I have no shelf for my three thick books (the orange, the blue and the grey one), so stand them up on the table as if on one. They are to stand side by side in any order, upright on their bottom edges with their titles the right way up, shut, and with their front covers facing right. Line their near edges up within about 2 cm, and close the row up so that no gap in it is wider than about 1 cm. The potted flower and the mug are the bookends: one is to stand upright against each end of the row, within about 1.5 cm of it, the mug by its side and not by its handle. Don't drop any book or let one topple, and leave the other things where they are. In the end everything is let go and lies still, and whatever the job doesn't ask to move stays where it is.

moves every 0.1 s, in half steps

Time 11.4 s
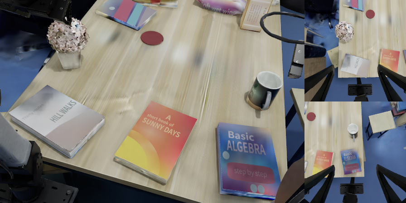C549 R588600361507588547596508472098 L447600408515589544597496475098

R492510501498496500460 L508508497500510502481
R484518501498490500460 L517518493498518502481
R474532502496484503460 L529530489499532504491
R462534504498478502460 L540534486501546504500
R456534505500476502460 L546534481503550504500
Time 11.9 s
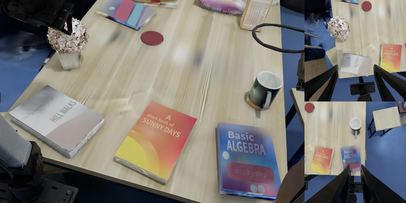C549 R585607361502591542597508478018 L451608407517591538593498463080

R454532505500476502473 L547532478505552503500
R454534505500476502490 L549530478507552503500
R454536505501476504500 L547530478506550501500
R454536505501474504500 L547532478504550501500
R454534505501474504500 L547532478504550501500
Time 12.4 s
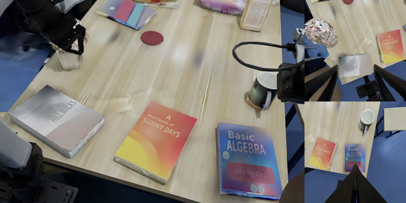C549 R577617361494592539599509493000 L460617403524592530578499438080

R454534505501474504500 L547532478504550501500
R454536505501476504500 L547532478504550501500
R454536505501476504500 L545532479504550501500
R454536503501476506500 L545534479504550499500
R454536503501476506500 L545536479504550499500
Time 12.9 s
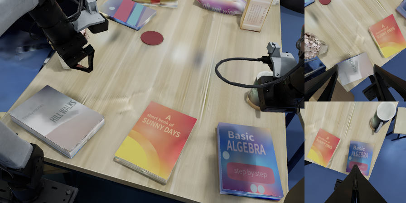C549 R569626362487593534599511507000 L470626399529593522557501418080

R454536503501476506500 L547538478502550500500
R452536504501474506500 L548540480502550500500
R454536503501474506500 L546544481500550500500
R454538503501476506500 L546546481498550500500
R452538506499476506500 L545546479498550500500
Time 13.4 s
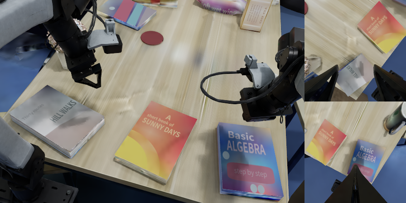C549 R561635362480594529597514522000 L479635395531594512531502405080

R452540504497476507500 L545544479498548500500
R454542503497476507500 L545544479498548500500
R454546503495476507500 L545546479500548500500
R454546503495476507500 L545546477500550498500
R452546502495474507500 L543546475498550498500
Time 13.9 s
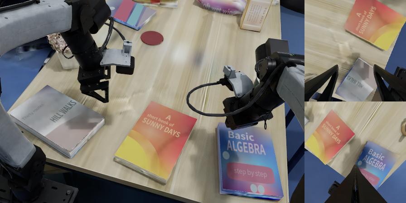C549 R553644362474594523592516536000 L488644391530595502503501400080

R453548499497474507500 L543546477498548498500
R453546499497476507500 L543546477498548498500
R453544499495476507500 L541544475498548498500
R465530499495482507500 L531532479498536498500
R470526501497484507500 L527528481498530498500
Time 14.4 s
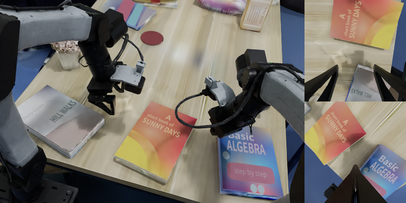C549 R547652362470594516586519547000 L495653386527596493477500403080

R470524503499486506500 L528524483497526496500
R470526501499486506500 L526526484497526496500
R473524498497488507500 L524524484497522496500
R475518498499490504500 L522520484495520497500
R476516500499490504500 L520518487495518497500
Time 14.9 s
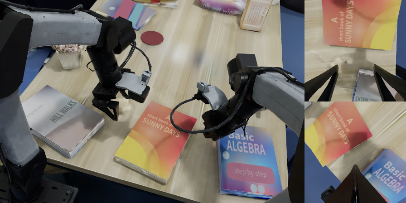C549 R543657362468594513582520553000 L498657384525596490466499406080

R478516499499492504500 L520516487495516497500
R480518499499492504500 L520514489497516496500
R480516499499492504500 L521512491497514496500
R484510499499494504500 L517508493499512496500
R486506498499496506500 L515502494499508494500
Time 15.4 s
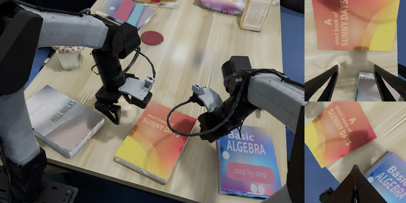C549 R541659363468594512581521555000 L500660382523596487460497408080

R488504498499496506500 L514500496499506494500
R488504498499496504500 L512500496499506494500
R490504500 L511500494499506494500
R490504500 L511500494499506494500
R492502499 L509500494
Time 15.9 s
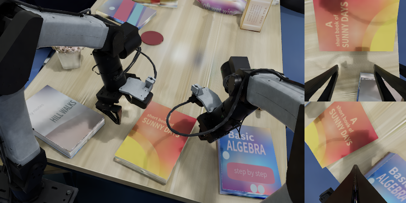C549 R541659362467594511580522556000 L501660382525596487458499409080

R494502499 L505500495
R496502499 L503500495
L502502498
hold
hold
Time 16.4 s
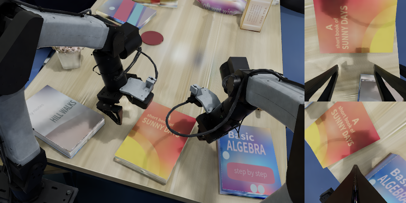C549 R540659362466593511579523557000 L502660381526596486457499410080

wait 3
R500530500 L504528497
R498560498 L509556493
R498560490 L506554487
R498552490 L500550488495498505500
R498544500 L504544497
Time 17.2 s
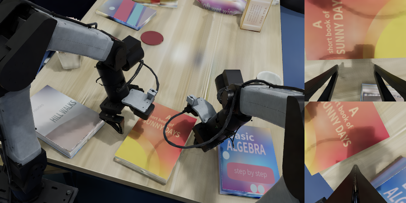C549 R539670363465593512579522558000 L503669380526596486455499411080

R494534501 L505534495
R492522499 L507522491496496503500
R477504510501502506500 L522504486497496496500
R464496518504502510500 L537496480494498491500
R460492516502500514500 L538494474490500489500
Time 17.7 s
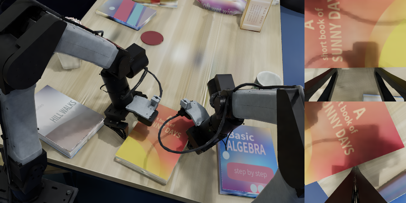C549 R535674364464592512577523560000 L506673379527595486455499411080

R464488516503500516500 L540492471488502486500
R470488513499500516500 L533492462486492486500
R469486509497498519500 L529492453484482486500
R467484511495496519500 L528488447482474489500
R466478516495496521500 L528478449484470486500
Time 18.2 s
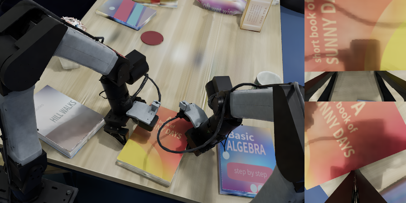C549 R535675363463593508577526558000 L505676376526596487462497408080

R465474520498494523500 L529472455486466486500
R463472522499494522500 L528472457486464486500
R461472522496494523500 L527472455490458485500
R461472520492492524500 L527474451492454485500
R459474521492492524500 L527472451492450487500
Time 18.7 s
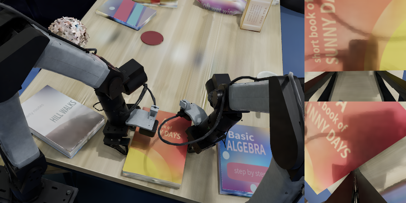C549 R536676362463593500577531555000 L504676370528596492482497402080

R457474521492492526500 L527472453494450487500
R454474519492494524500 L530472459496448485500
R454474517490494524500 L530470461496448485500
R452474514489494522500 L533470464497446484500
R450476514489494520500 L533468468499446484500
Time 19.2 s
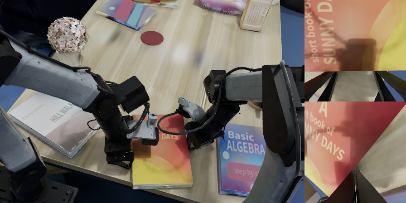C549 R535676363461592491576538552000 L503676361527596500509498400080

R449476512491494518500 L534468474501446484500
R447476510491494518500 L535468478501448482500
R449476508490494516500 L536466482503448481500
R446478506488496516500 L536466484505448481500
R446478503486498516500 L537466488507446481500
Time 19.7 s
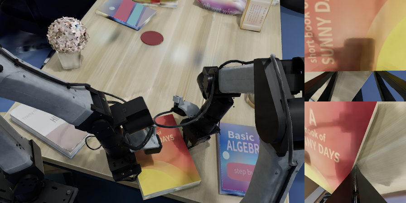C549 R533676364464592483576540552000 L503676353526596507533498406080

R445478501486500514500 L537466490509446480500
R445480499486500512500 L538466494509444480500
R445480497486500512500 L538466496509442480500
R444480495483500511500 L538466496509442482500
R444482493483500509500 L540466496511440482500
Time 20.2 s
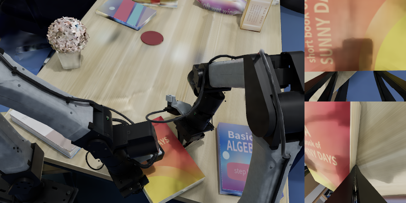C549 R529675363467591475576541550000 L503676346525596513554498416080

R446482490483502509500 L542466497511438482500
R448484490485502506500 L545466501511438482500
R449484486485502504500 L547466501511438480500
R451486483482504501500 L549466500511436480500
R450486480482504499500 L550466498513434480500
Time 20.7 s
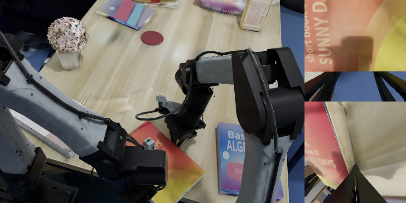C549 R524675362472591469577541550000 L503676338519596519572500431080

R448488476481504497500 L553468500513432478500
R449488474481504497500 L553466502517436479500
R449488470481504495500 L554466506519440481500
R455490469481504497500 L551466514522450482500
R459490472484504501500 L546466523523458482500
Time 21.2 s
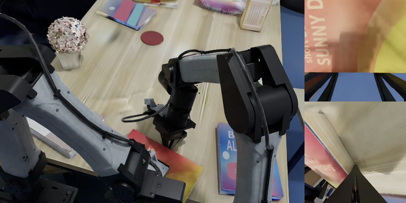C549 R519675360479591464579537549000 L505677330510597522587502451080

R468488475486504504500 L542466534523468480500
R472488476487504506500 L539466540523476480500
R488490504496504501500 L526470522514484486500
R502490528504504497500 L516474501507488491500
R502490528506504497500 L518474501507488491500
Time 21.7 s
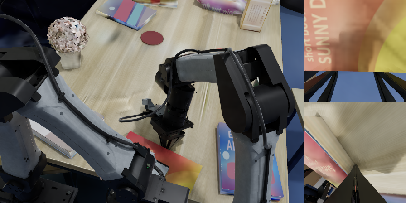C549 R518675360480591463579537549000 L505676329509597523590501457080

R508482535506504497500 L515468494507490491500
R512474541504504497500 L514460486506492489500
R515442544506504497500 L514428484506494489500
R519414544506504497500 L516394485506494487500
R516430538508502499500 L529404489503494481500
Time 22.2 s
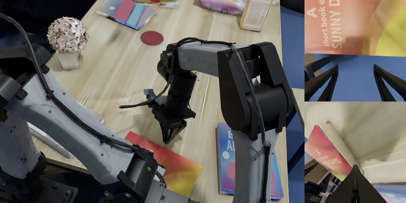C549 R519667363480590461580537547000 L501669325505597525590506458080

R510458535512500498500 L536434494502494477500
R512476522510500498500 L525462506503494483500
R511478519508500497500 L520470509506494487500
R511478519508500499500 L520470509506494487500
R511478519508500499500 L520470509506494487500
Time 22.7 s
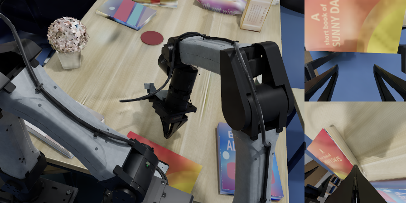C549 R519665365481591462580537547000 L503665324508597524591503459080

R509484517508502499500 L517472507504496487500
R506486511506500499500 L513478506502498489500
R503488506 L507488505
R501490504 L502496502
R500494502
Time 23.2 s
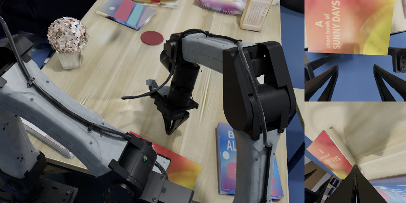C549 R520663367481592465580535548000 L505662325513596526592498460080

hold
hold
hold
hold
R497500492502500498540 L496476501498504500519
R495500483505500493540 L490450500494508499519
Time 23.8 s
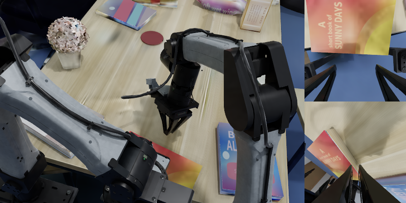C549 R521662367481592466580534549028 L504660326512596526592500460094

R494500473507500491540 L491426497489514494509
R492506461506500487539 L491418495485518492500
R491512459504500485528 L489424496485520494500
R491514457503500483509 L488428498485520494500
R491514459505500483500 L486428498487520492500
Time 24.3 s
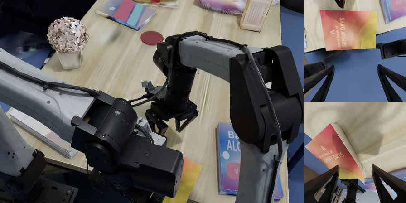C549 R519660362487595472580526554078 L502643326520596519587491453098

R489514459506500485500 L484426501487520492500
R489512459506500485500 L484424501486520490500
R489512457506502485500 L484424503486520488500
R489512457508502485500 L484428501486522488500
R491512457508502485500 L484426503488522486500
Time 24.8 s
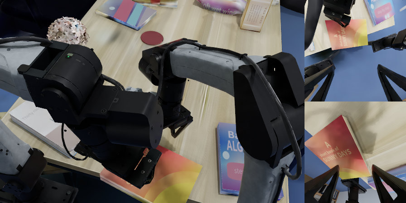C549 R515659356494598479580517558078 L498626328531594510581479446098

R491512457510500484500 L482426503487524484500
R493512459509500482500 L482428503489524483500
R493512457509500482500 L480428503491526483500
R493512459511502482500 L480426503493528481500
R493514459511502482500 L482428503495528481500
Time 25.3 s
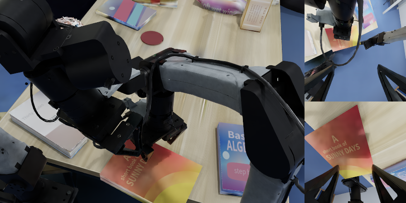C549 R512658348502599487578507563078 L495609331546589501571464439098

R493512459515502481500 L480428503499528478500
R493512457517500481500 L478428503500530476500
R496512460515502481500 L480438503502528477500
R496514460519502481500 L480436503508532476500
R497516458523500478500 L483434505512534476500
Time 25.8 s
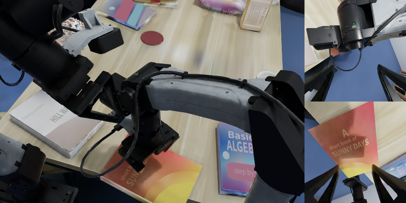C549 R509657341511599498574493567078 L490592335562578498556454431098

R500516464519502481500 L490450500511530480500
R501516465525502478500 L492456503519532481500
R502516461530500475500 L491454509525534480500
R501522455536496472500 L499466520532532483500
R506526459540496469500 L508478523536536486500
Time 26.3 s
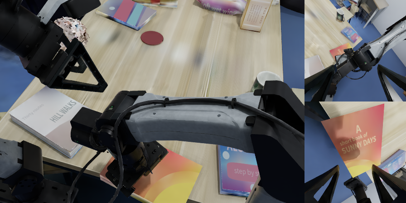C549 R504658332519597516567475569078 L486580341573569504544458420098

R513532468541498467500 L517502530536536494500
R516540473543498465500 L524516537534534499500
R520546483543498467500 L529538544529534502500
R520544487544498469500 L532556550521532507500
R521534495537500476500 L528550536513530506500
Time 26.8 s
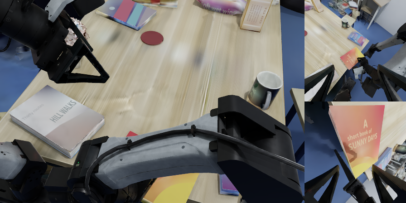C549 R504663326532586539557450565078 L487583352572568512538476411098

R522532499535498476500 L528552536511528504500
R522532499535496476500 L525560545509524503500
R524534496533496477500 L522564547507522503500
R524534498533496477500 L518566548506522501500
R524532500535496476500 L516570550506522499500
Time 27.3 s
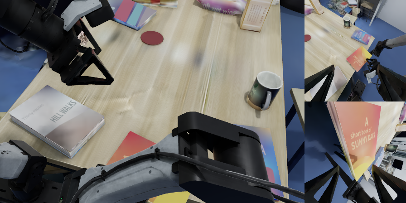C549 R505666325540575553549434557078 L489593362570570514533485407098

R524532500535494476500 L514572548506522499500
R522530499533492479500 L512572549506522497500
R522526501531492479500 L509566547507520495500
R522524501527492480500 L509560541507518493500
R522522501523494482500 L507552531505516493500
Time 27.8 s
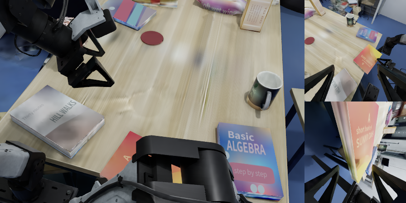C549 R507670325545562564538421549078 L489605373570570516529492405098

R518518501520494487500 L509540519501514494500
R516516501518494487500 L509534517501512494500
R516514501516494487500 L509530517501510492500
R516514499514494488500 L509534517499510492500
R516514499514494488500 L508532513497510492500
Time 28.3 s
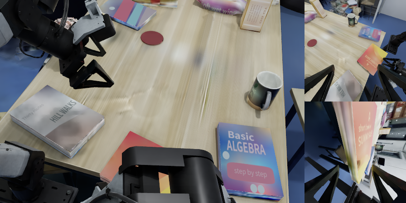C549 R508671324547556568534417545078 L489608377571568517527497404098

R516514499514494488500 L510530513497510494500
R514514500512494488500 L510528511499508494500
R514512500512494488500 L508528511499508492500
R514512500512494488500 L506530509497508492500
R512512502511494490500 L507524505495508493500
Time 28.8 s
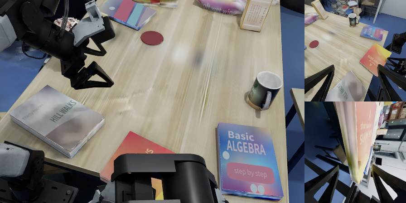C549 R509672324548552570530415543078 L488611380571567519526500403098

R511512502509496493500 L510520500493508495500
R511510502509496493500 L510518498493506495500
R511510502509496493500 L510518498493506495500
R510508500507496493500 L510518498493506493500
R508504501505498495500 L510518498493506495500
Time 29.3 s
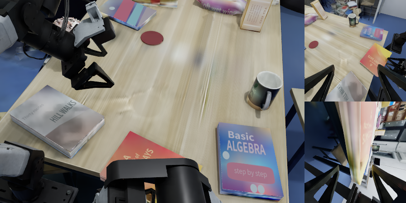C549 R510673324548549573528413540078 L489612380572567518525499403098

R508502501 L508514497493506495500
R506500501 L504506499497504496500
R504500499
hold
hold
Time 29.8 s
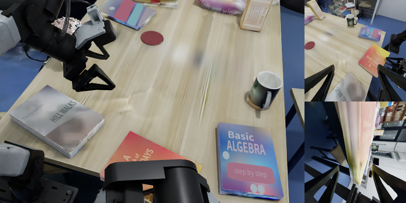C549 R510673325548548574527412539078 L490613379574566515522497403098

hold
hold
R506508511 L500490498498492502500
R510514523 L502480498497486505500
R514514534 L500460498495472507500
R519506542 L498440498495460509500
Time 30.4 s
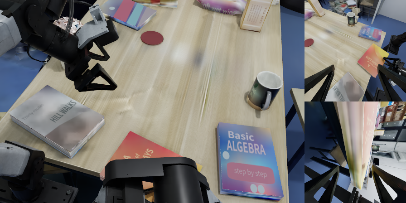C549 R513675327548547574527412539078 L491612379572568516527494404098

R519500546 L495420497499456508500
R517496544 L495418495499456508500
R508490535 L493420497501456508500
R500486528 L494422499503454506500
R495474519497498507460 L495422495503458504500
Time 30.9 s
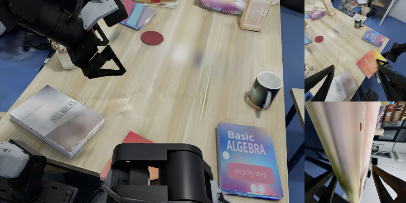C549 R517676333550546574524411539067 L492598376565571528544496410098

R492464513497498507460 L497422492501462504500
R491454509499500506460 L497430492503468504500
R491458507497502509460 L499436494504472501500
R491464506493504509462 L494456501504476501500
R490468502491504509466 L489470508504480499500
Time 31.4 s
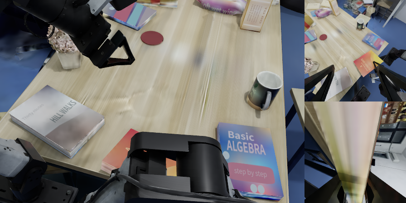C549 R518667336549542576522409536032 L494589373560573533553495415098

R489470498489504510469 L485478508504484499500
R489466496490504512470 L487480506504490499500
R489466496491504509470 L490480504506492499500
R488468500495502509470 L490480504506492499500
R483450505500500510490 L492484503504494499500
